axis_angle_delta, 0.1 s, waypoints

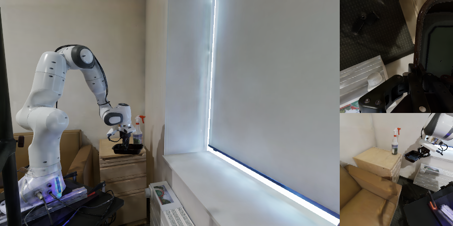R 505 -11 108, 17 11 -98, 87 45 20, 11. Camera -379 -821 531, 88 46 -12, 47 -88 2

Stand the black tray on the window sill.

position: -2.2 -4.7 0.9; rotation: -0.36 -0.74 0.56 2.1; gripper: 0.0
